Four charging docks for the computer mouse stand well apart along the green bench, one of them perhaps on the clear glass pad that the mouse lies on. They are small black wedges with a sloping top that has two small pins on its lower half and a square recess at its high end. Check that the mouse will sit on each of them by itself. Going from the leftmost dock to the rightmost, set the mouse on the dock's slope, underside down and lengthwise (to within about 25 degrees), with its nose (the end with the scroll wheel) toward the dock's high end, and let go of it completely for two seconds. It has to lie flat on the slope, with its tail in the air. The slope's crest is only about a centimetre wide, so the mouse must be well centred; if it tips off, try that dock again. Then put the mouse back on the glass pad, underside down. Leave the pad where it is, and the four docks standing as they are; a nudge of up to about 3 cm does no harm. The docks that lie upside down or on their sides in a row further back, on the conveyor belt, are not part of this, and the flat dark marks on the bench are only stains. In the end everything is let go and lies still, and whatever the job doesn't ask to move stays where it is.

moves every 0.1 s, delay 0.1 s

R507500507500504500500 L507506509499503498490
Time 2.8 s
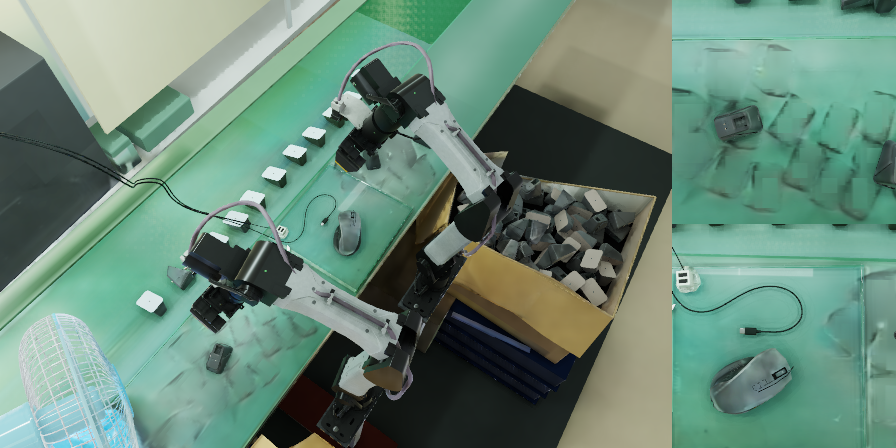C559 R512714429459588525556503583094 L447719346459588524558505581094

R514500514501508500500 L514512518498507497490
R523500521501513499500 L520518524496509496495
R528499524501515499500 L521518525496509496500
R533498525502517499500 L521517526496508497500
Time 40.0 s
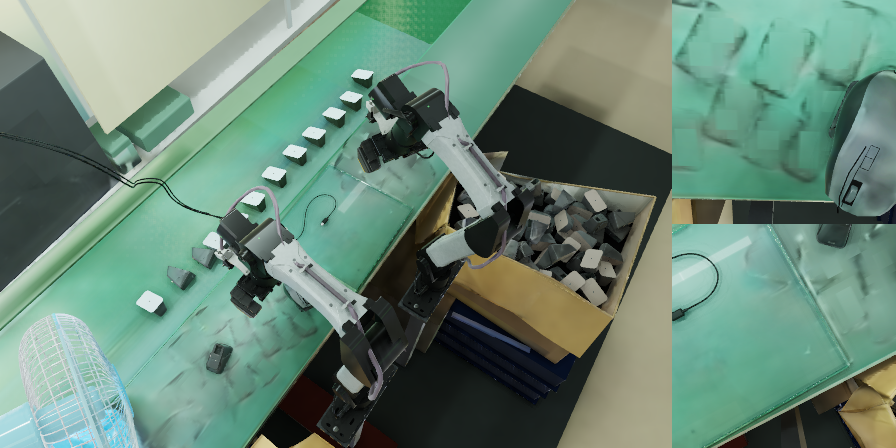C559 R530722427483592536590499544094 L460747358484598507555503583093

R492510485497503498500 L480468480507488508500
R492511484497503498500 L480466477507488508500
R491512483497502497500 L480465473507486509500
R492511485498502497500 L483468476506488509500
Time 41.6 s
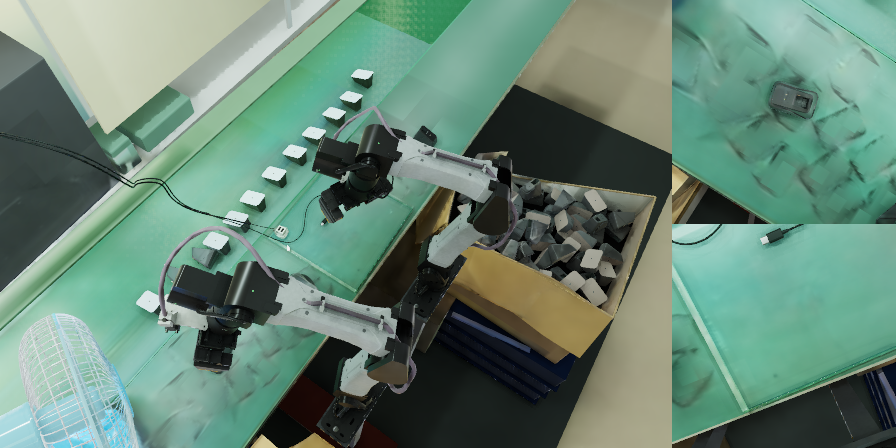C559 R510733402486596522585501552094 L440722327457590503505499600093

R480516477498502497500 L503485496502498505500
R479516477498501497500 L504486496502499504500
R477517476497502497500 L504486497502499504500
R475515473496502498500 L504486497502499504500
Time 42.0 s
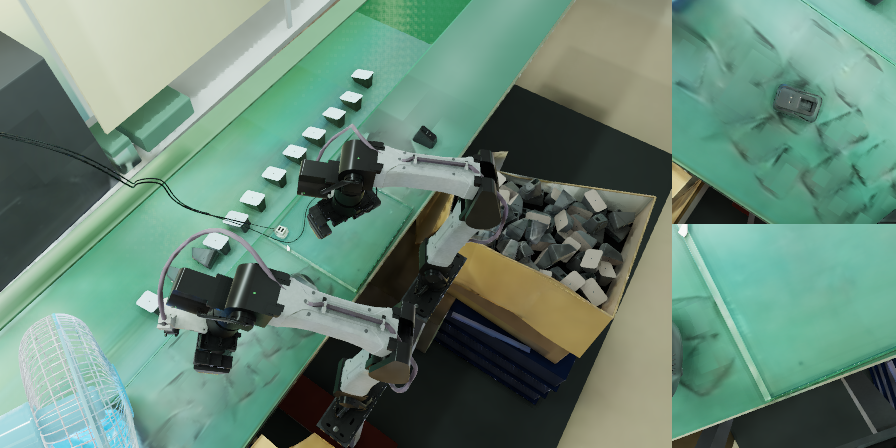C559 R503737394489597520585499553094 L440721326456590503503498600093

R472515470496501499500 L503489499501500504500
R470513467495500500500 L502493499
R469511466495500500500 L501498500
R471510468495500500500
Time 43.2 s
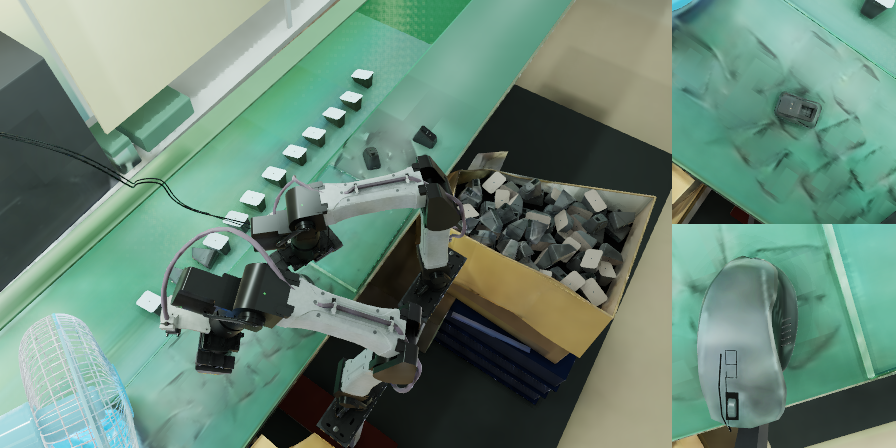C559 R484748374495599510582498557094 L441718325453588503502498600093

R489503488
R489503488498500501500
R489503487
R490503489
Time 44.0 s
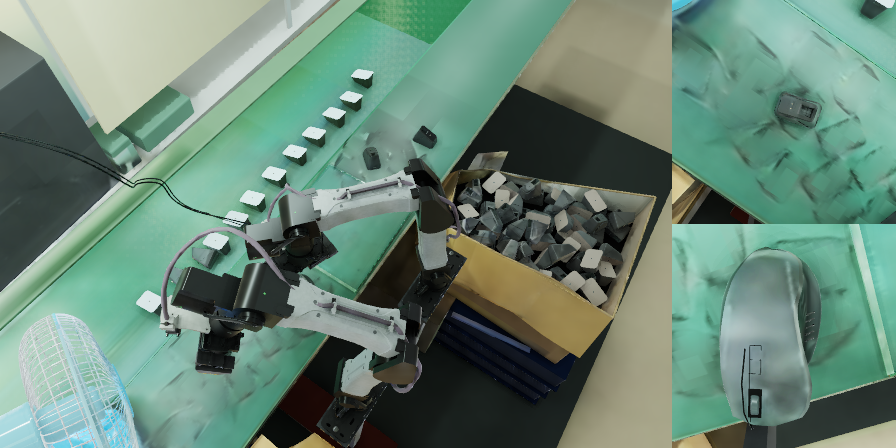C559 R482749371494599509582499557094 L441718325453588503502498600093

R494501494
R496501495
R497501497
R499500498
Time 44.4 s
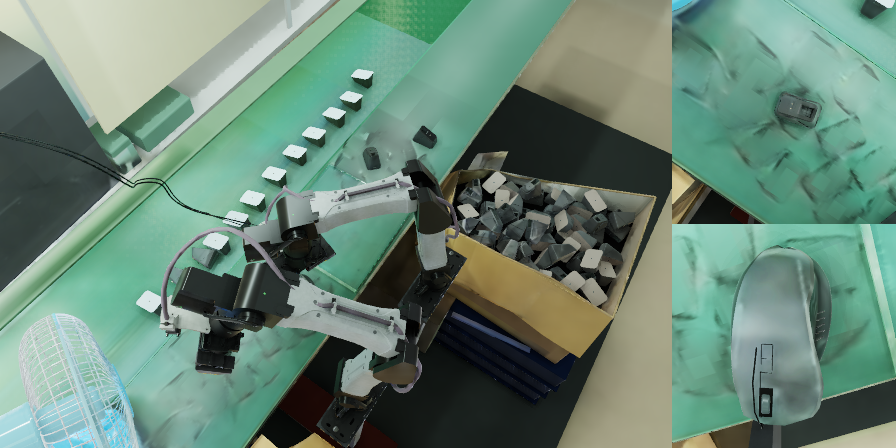C559 R481749370494599509582500557094 L441718325453588503502498600093

hold
hold
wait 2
R501511497498500499500
R502523494
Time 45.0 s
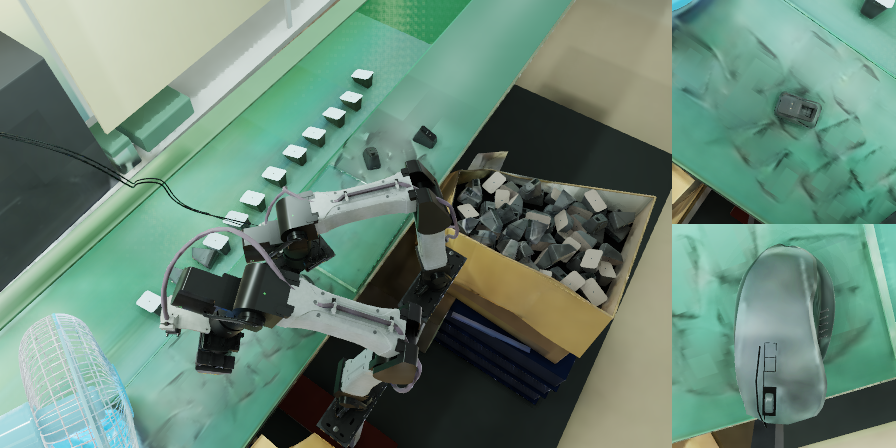C559 R480750369492599508582502557094 L441718325453588503502498600093

R508537493497500497500
R515543494497500495500
R516538495498501495500
R514530497499501496500
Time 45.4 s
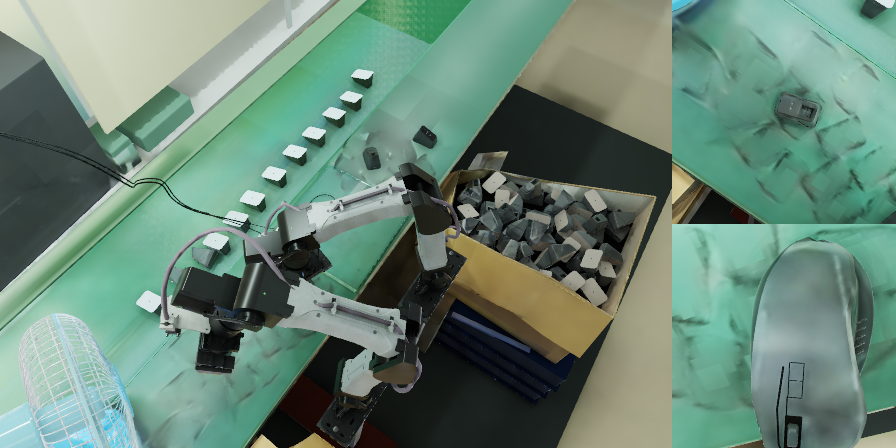C559 R479761367492600505582504557094 L441718325453588503502498600093

R512525499499500497500
R511522501500500497500
R512519502500500496500
R511515502501500496500
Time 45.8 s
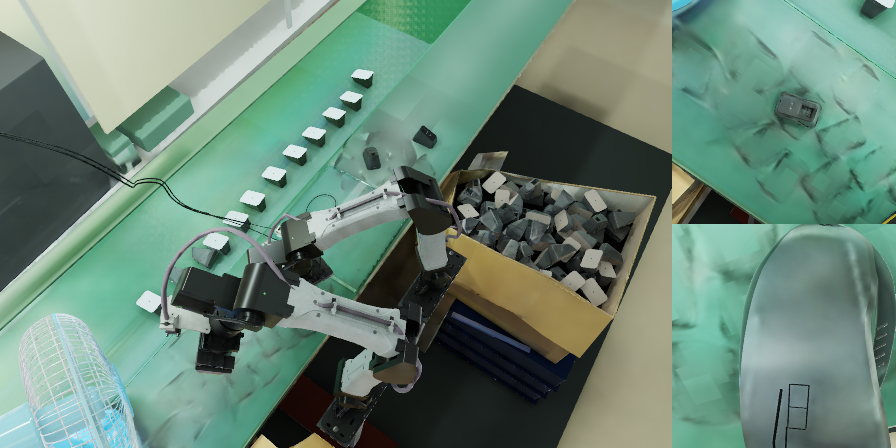C559 R479767366491600503582506556094 L441718325453588503502498600093

R511515502501500496500
R511516503501500496500
R511518503501500496500
R511518503501500496500
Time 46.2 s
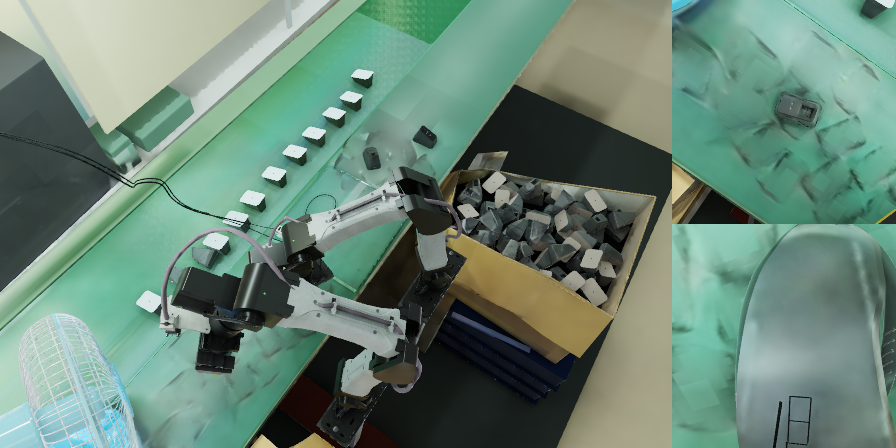C559 R479769366490599503582506556094 L441718325453588503502498600093

R512518503501500495500
R512515503501500495500
R511512503501500495500
R511510503501500496500
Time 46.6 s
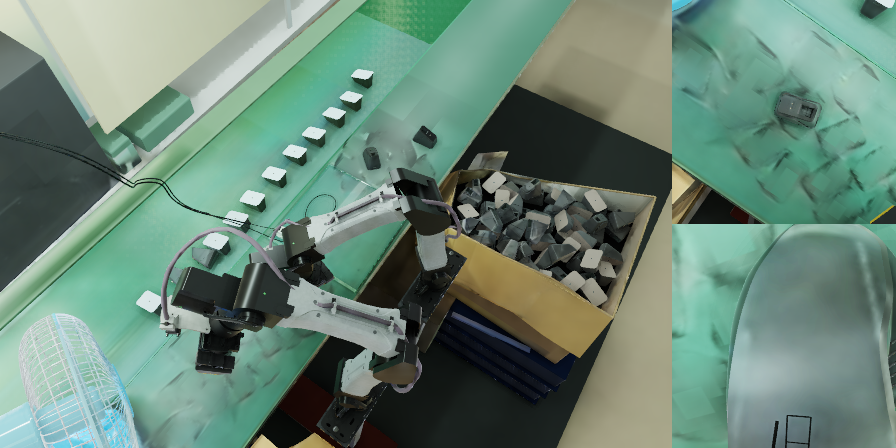C559 R480771366491600503582506556094 L441718325453588503502498600093

R511510503501500496500
R511509503501500496500
R511509503501500496500
R508507502501500497500
R505504502
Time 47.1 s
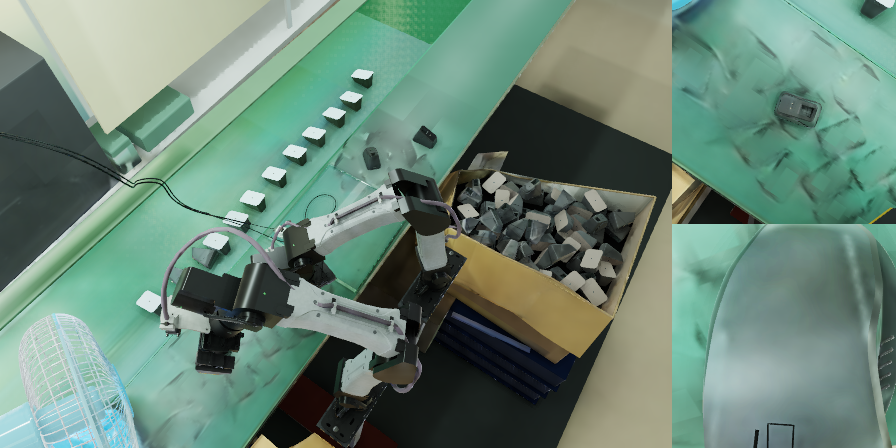C559 R481773366493600504583503556094 L441718325453588503502498600093

R503502501
hold
hold
hold
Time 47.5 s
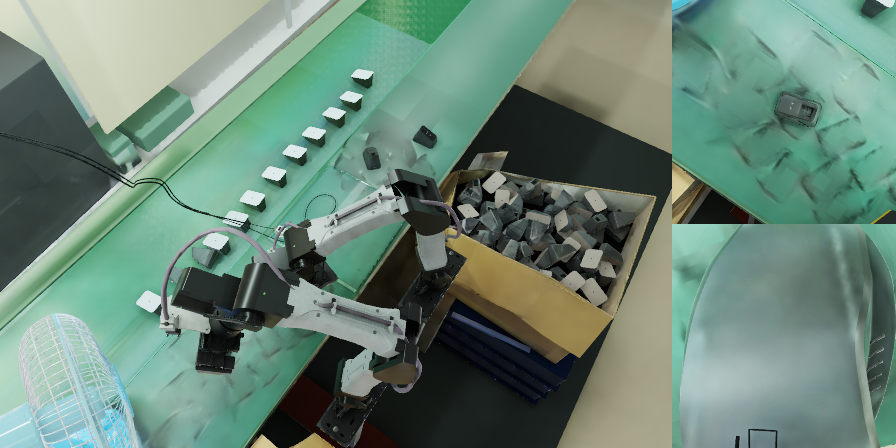C559 R482773366494600504583502556094 L441718325453588503502498600093

hold
R500499501500500500495
R500499500500500500495
R500499500500500500490
R499499500500500500490
R500499500500500500490
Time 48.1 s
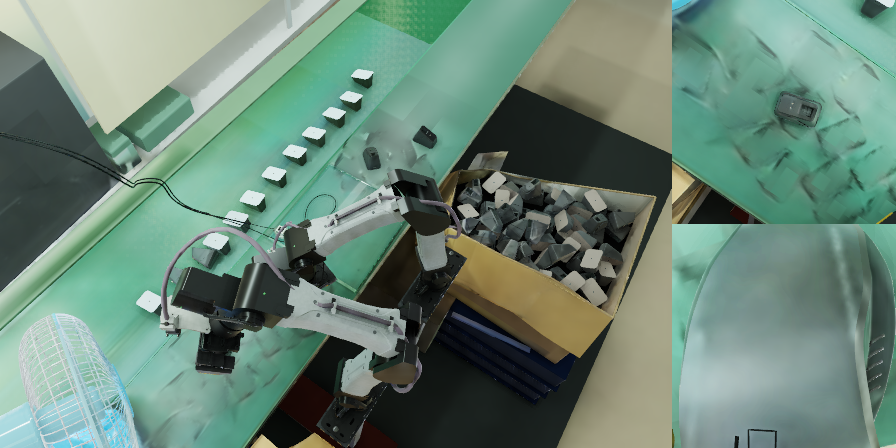C559 R482773366494600504583502556082 L441718325453588503502498600093

R500499500500500500490
R499499500500500500490
R499499500500500500490
R499499500500500501490
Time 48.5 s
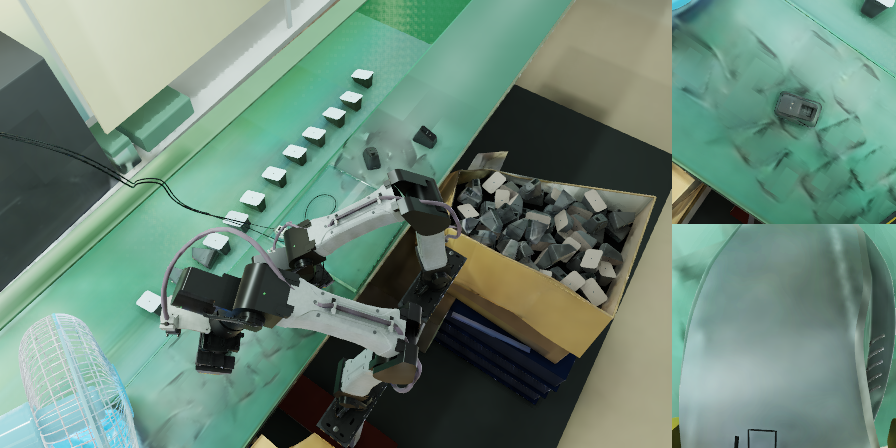C559 R482773366494600504583502556067 L441718325453588503502498600093

R498499500500500501490
R499499500500500500490
R499499500500500500495
R499499500500500501495
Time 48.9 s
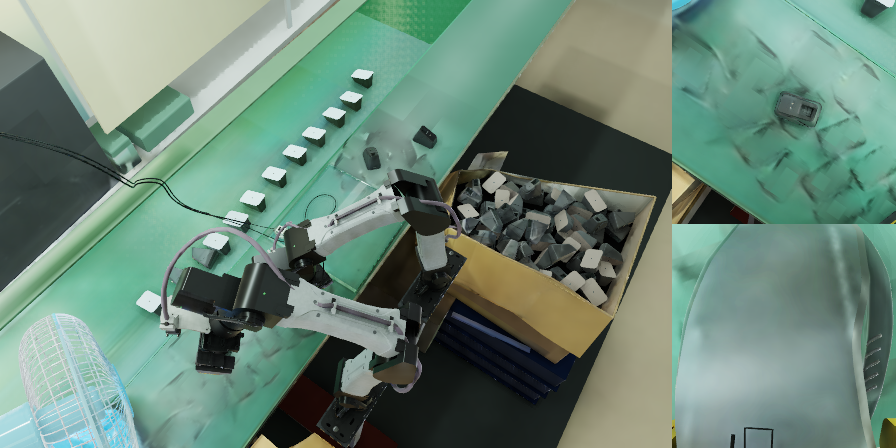C559 R482773366494600504583502556065 L441718325453588503502498600093

R495490503500500501495
R493482505500500500505
R489469516500501502500
R485460525500501503500
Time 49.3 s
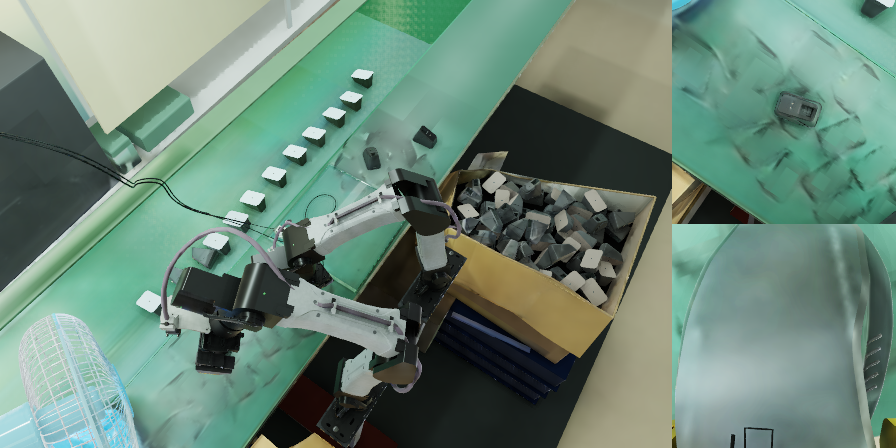C559 R482771367496600504583501556065 L441718325453588503502498600093

R490465536500503503500
R494472540500503505500
R499479537500502504500
R504479538501501505500
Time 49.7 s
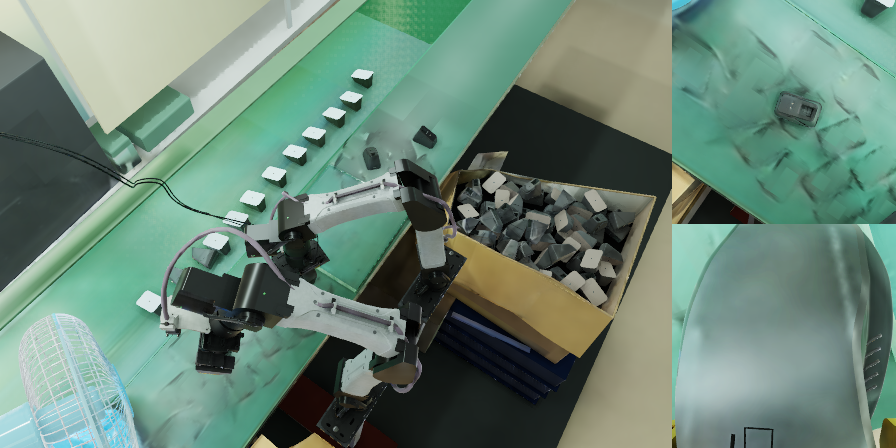C559 R481763379498600505586499551065 L441718325453588503502498600093

R506479540501501505500
R506481536501501505500
R510486537502501504500
R512489539502501503500
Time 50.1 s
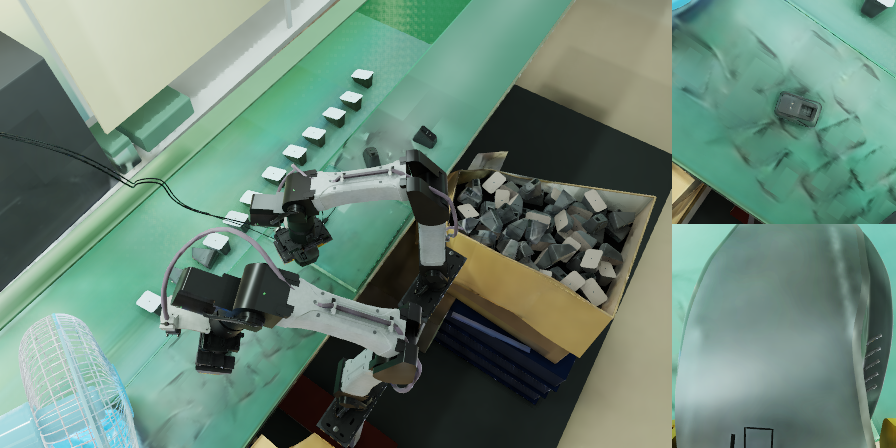C559 R482760391495600505588502547065 L441718325453588503502498600093

R512491534502501502500
R514493536502501502500
R515494538502502502500
R514493532
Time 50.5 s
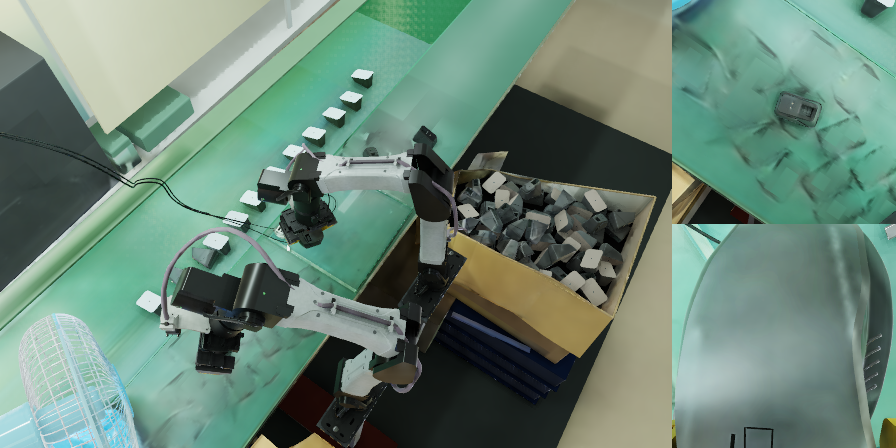C559 R486759403495600506591502542065 L441718325453588503502498600093

R514493534503501502500
R515493537503501502500
R513493531503501502500
R513493536503502502500
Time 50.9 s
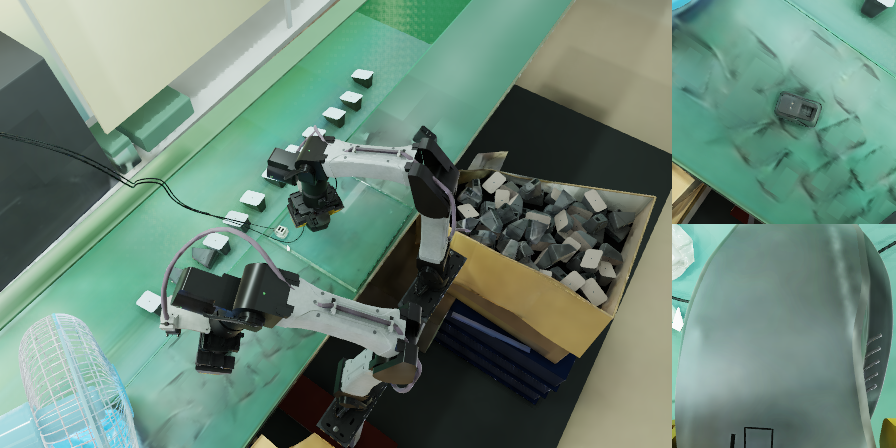C559 R490759414496600506593501537065 L441718325453588503502498600093

R512493538503502502500
R510493534504501502500
R509492538504501503500
R507492542504501503500
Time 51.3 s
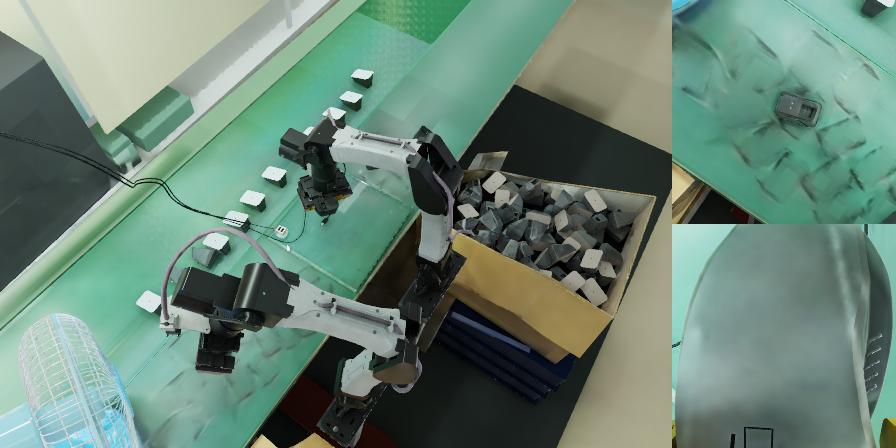C559 R495759422497600507594501534065 L441718325453588503502498600093

R505492541504501503500
R505493543504502502500
R506494544504502502500
R507493545504502502500
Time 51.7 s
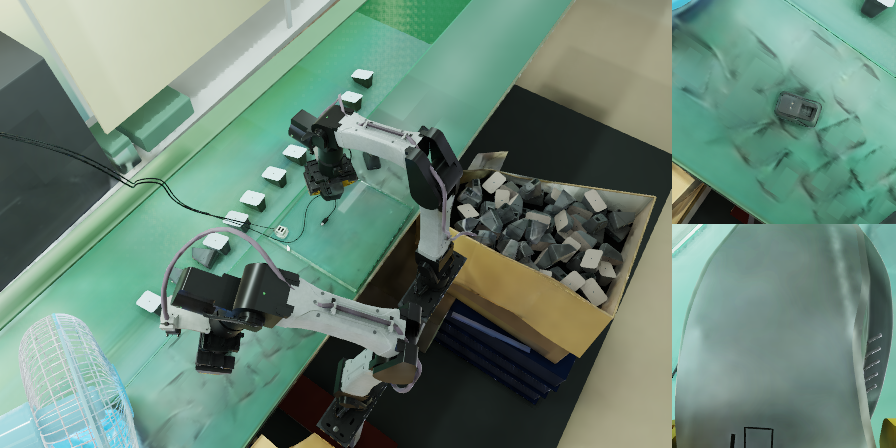C559 R499759435496600508596502529065 L441718325453588503502498600093

R508493546504502502500
R508493547504502502500
R508493544504502501500
R508494540504502501500
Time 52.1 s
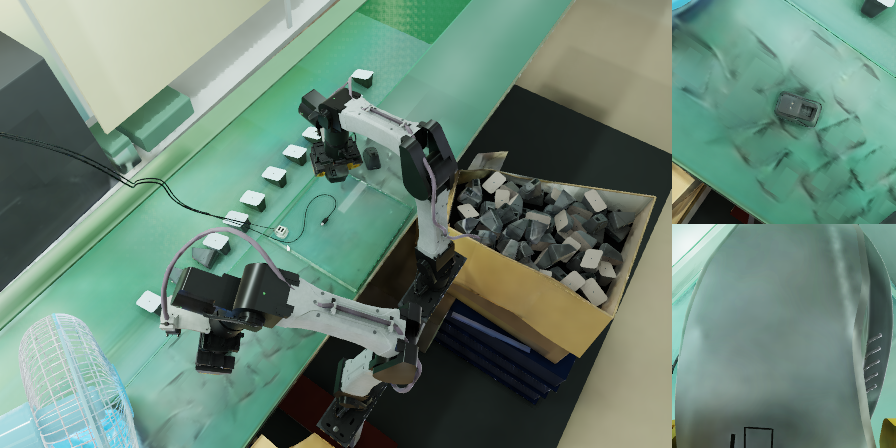C559 R502758449495599510597502523065 L441718325453588503502498600093

R507494534503501501500
R507494530503501501500
R506494526
R504494517
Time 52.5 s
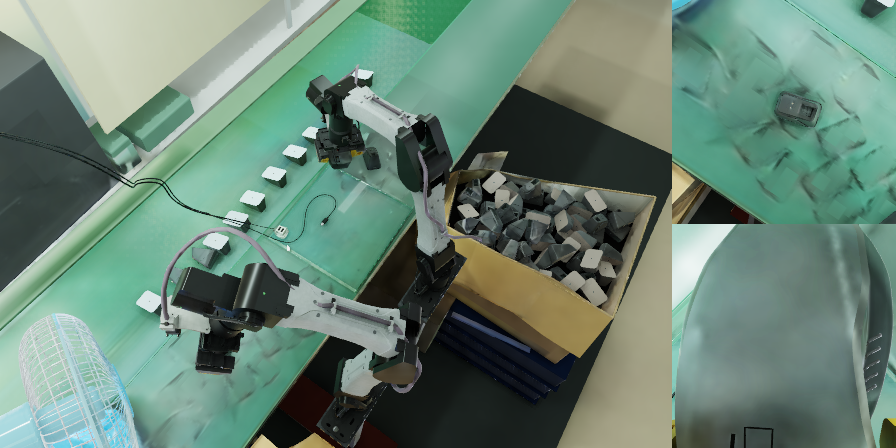C559 R504758458495599512598502521065 L441718325453588503502498600093

R503494515
R502494514502500500500
R503494516
R504495515
